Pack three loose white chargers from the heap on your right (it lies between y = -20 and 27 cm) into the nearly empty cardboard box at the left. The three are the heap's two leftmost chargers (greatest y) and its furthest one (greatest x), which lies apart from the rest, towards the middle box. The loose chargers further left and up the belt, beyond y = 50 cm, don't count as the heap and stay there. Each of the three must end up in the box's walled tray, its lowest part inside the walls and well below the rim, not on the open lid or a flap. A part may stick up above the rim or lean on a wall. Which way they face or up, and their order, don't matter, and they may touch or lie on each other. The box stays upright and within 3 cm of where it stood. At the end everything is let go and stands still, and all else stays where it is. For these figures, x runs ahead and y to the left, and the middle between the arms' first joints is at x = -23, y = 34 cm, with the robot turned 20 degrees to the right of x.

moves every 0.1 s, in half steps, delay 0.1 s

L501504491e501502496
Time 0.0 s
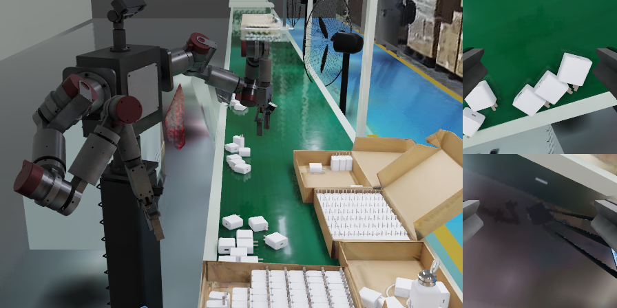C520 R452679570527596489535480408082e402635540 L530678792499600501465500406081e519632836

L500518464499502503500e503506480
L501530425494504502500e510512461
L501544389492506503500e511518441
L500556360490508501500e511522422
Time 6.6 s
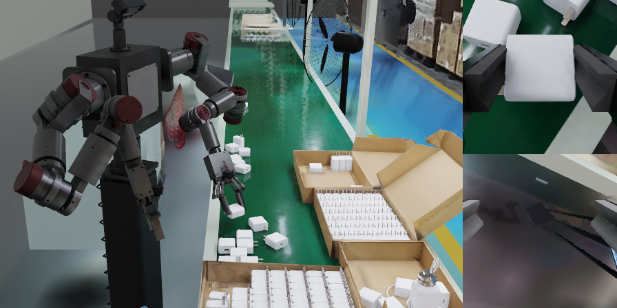C520 R452679570527596489535480408082e402635540 L505697660536582456422501437048e503627756

L504478499
hold
hold
hold
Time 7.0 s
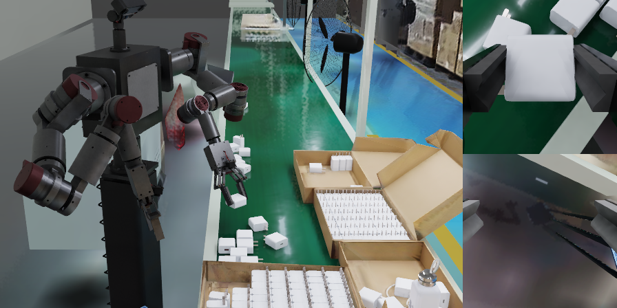C520 R452679570527596489535480408082e402635540 L505694660537582456423500436048e504624755

L508500504e506502506
L532498512501498502490e516504516
L567498523503496503490e528506531
L600498537504494505490e539508544
L627496553505490507490e548508557
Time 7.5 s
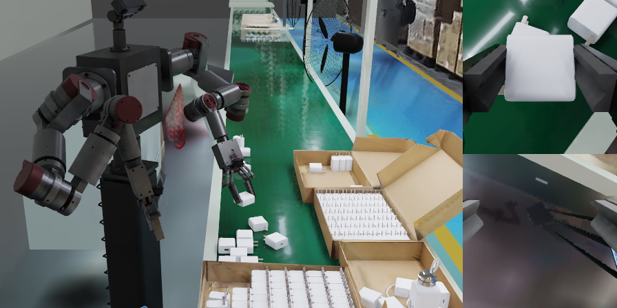C520 R452679570527596489535480408082e402635540 L517693664536583458424501435048e509625761

L650494570505488507490e550510571
L665492589505488507490e553510583
L676490608502488506490e551510597
L680484626499488504490e548508606
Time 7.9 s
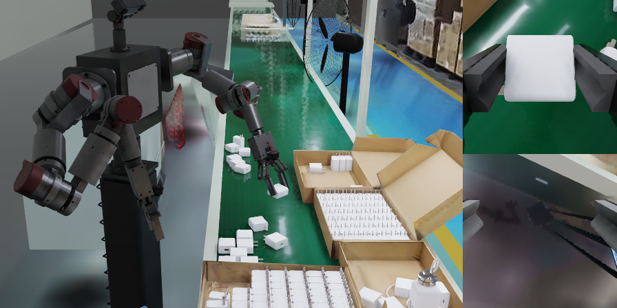C520 R452679570527596489535480408082e402635540 L545691678536586463427500431048e518627774

L677480643497488503490e539506611
L671474656496488501490e531502612
L659470663497488499490e523498607
L642464662497488497490e514496601
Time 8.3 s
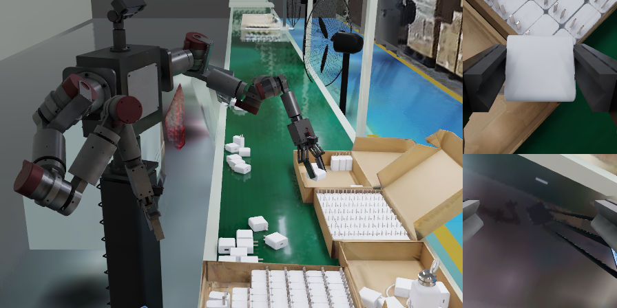C520 R452679570527596489535480408082e402635540 L581686707537586464431499428048e525628796

L623462656496490495490e506496595
L602464645495490493490e500496585
L579468623495492493490e497496571
L556476593498494494490e497496552
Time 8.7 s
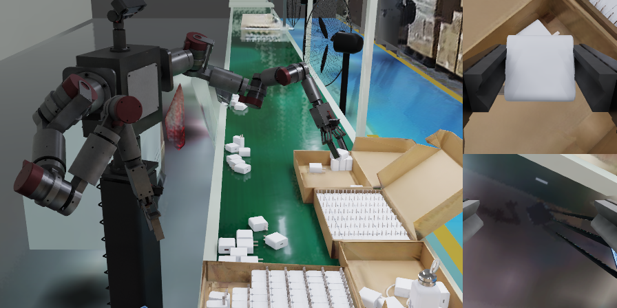C520 R452679570527596489535480408082e402635540 L606678739543583464435500424048e527626814

L532486556e498496530
L512494521e498500513
L502498506
hold
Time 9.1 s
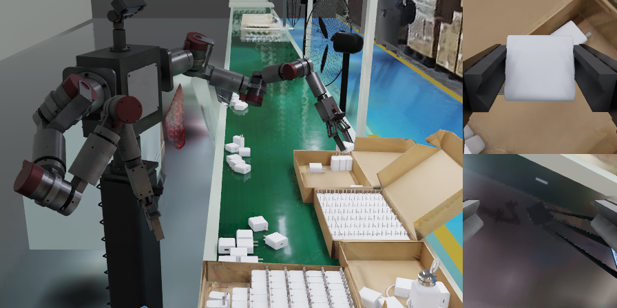C520 R452679570527596489535480408082e402635540 L610676746545582464437501423048e526626819

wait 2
L501520497e496510501
L506568494e487528498
L506624494498500501490e478550497
L497656499e470562498
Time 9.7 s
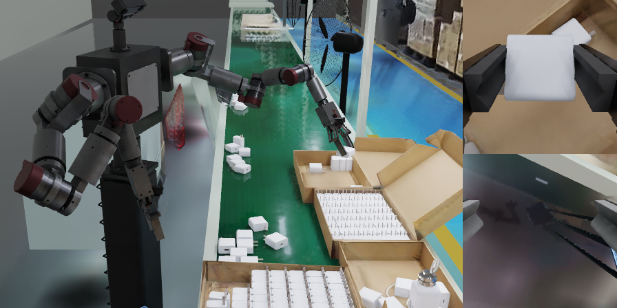C520 R452679570527596489535480408082e402635540 L611684745545581463437500423048e525629819

L487650507e468556499
L486606507e477538500
L491546503e489518500
L496510501
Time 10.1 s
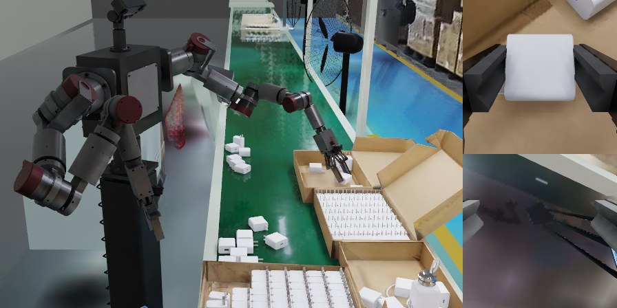C520 R452679570527596489535480408082e402635540 L610710747544582464437500422048e520639818

hold
hold
hold
L500500500502500499516
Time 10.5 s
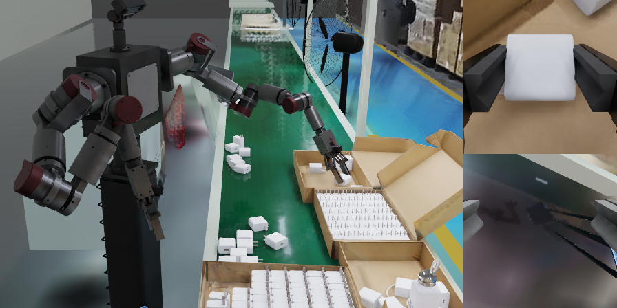C520 R452679570527596489535480408082e402635540 L610710747544582464437499422048e520639818

L500500500502500499516
L500500500500500500514
L500500500500500500505
hold
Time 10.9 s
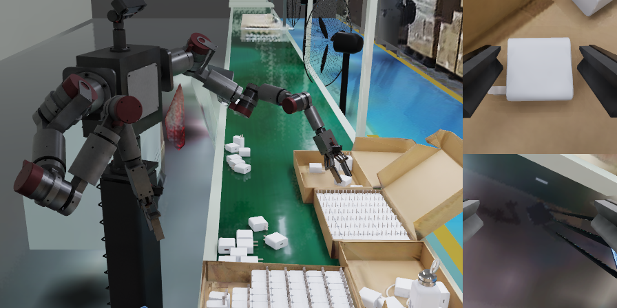C520 R452679570527596489535480408082e402635540 L610710747545582464437500422062e520639818

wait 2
L499474498500500500506
L497444499500500500506
L490412491502510499518
L485394480503520501515
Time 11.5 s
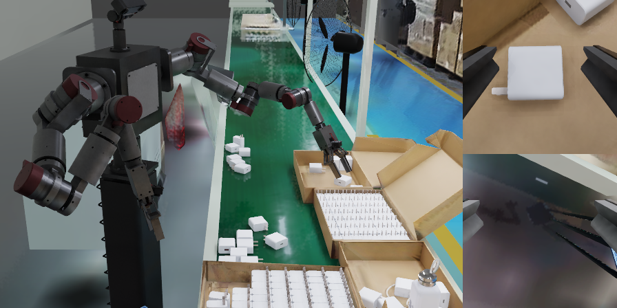C520 R452679570527596489535480408082e402635540 L608700746543583463434501425071e521636819

L493430486500512500510
L502474495
hold
hold
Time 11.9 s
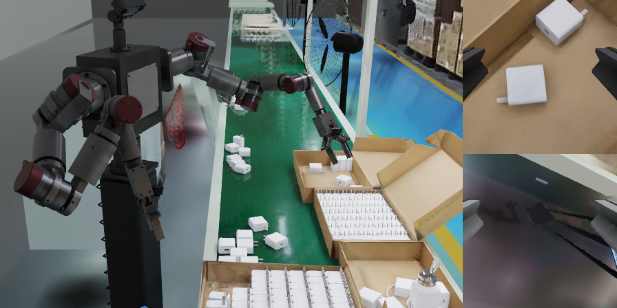C520 R452679570527596489535480408082e402635540 L607691743541582460430501429081e524632818

hold
L495500487500502500500e502498495
L478500448498506501500e505496479
L456502399496510501500e509494459
L429500351495518504500e511488435
L402500318495522504500e511482418
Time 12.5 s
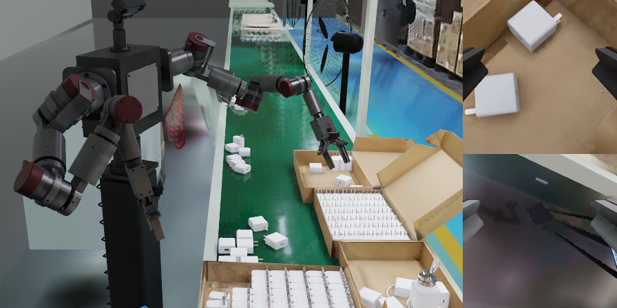C520 R452679570527596489535480408082e402635540 L599692726537582457425498433081e525630811

L376500302495524504500e507476404
L352500302497528503500e500472398
L335504312499530503500e494466392
L325510333502528499500e487460390
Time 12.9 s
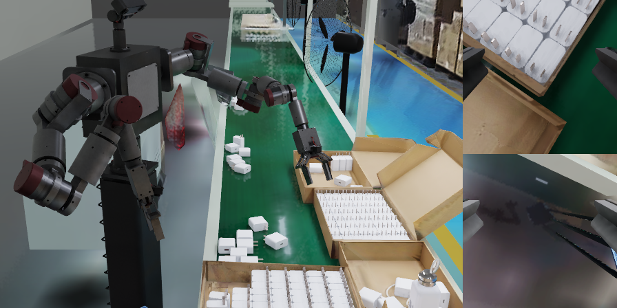C520 R452679570527596489535480408082e402635540 L570694686526582450415494447081e525625791

L326518362504526499500e478458395
L336524390508526497500e471458400
L355528419509522497500e468458409
L378530443509518495500e467462425
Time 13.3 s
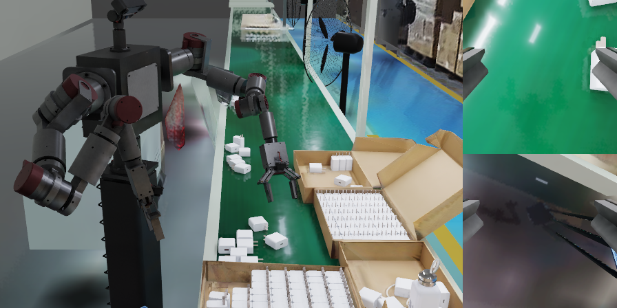C520 R452679570527596489535480408082e402635540 L536700663518585450408496461081e520617772

L407528465507512495500e471470440
L436520480505510496500e477478457
L464512489503506497500e485486476
L488504496e492494488
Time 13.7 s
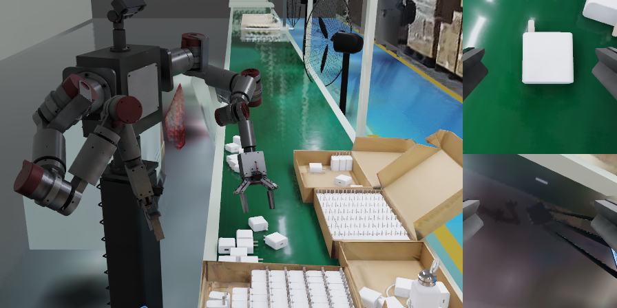C520 R452679570527596489535480408082e402635540 L522705658517586452406500467081e516612763

hold
hold
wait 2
L499506498
L499512496
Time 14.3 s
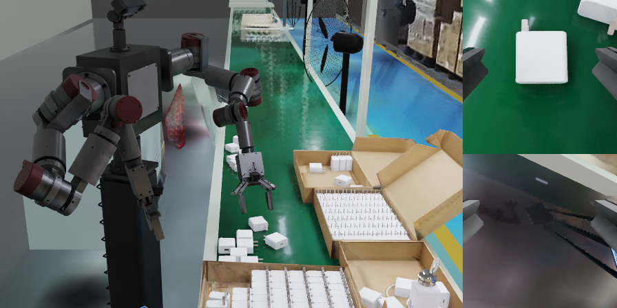C520 R452679570527596489535480408082e402635540 L522705658517586452406500467081e515612762

L498514494
L499514496
L499514498
L499512498
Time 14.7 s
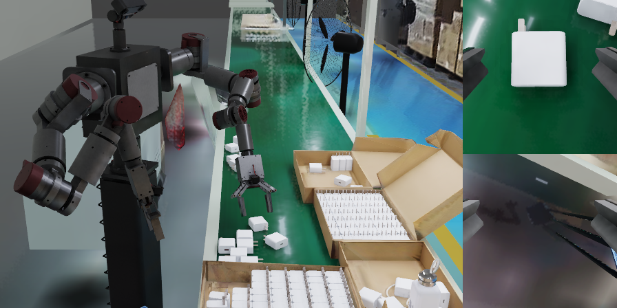C520 R452679570527596489535480408082e402635540 L521707657517586452406500467081e514613761

L499510498
L499508498
L499508498
L499508498
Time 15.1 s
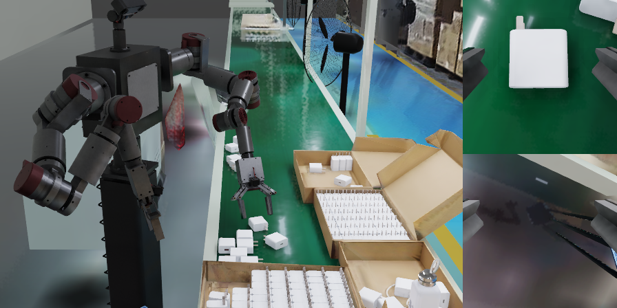C520 R452679570527596489535480408082e402635540 L522709657517586452406500467081e513614760

L499508498
L500506500
L500506500
L500506500
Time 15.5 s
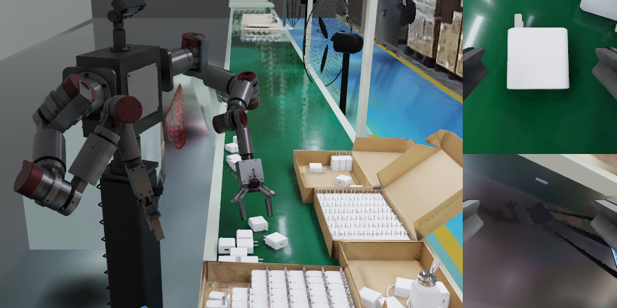C520 R452679570527596489535480408082e402635540 L522710656517586452406500467081e513615760

L499506498
L499506498
L500506500
L500506500
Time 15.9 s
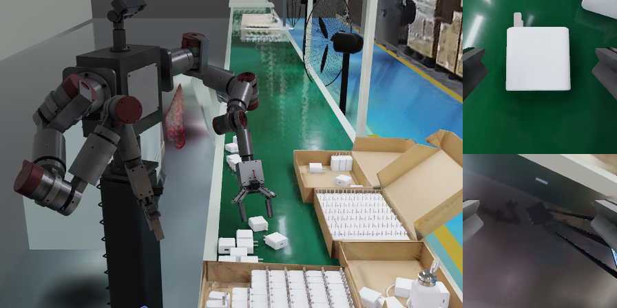C520 R452679570527596489535480408082e402635540 L522711656517586452406500467081e512616759

L502504499
L501504497
L499506498
L497506499
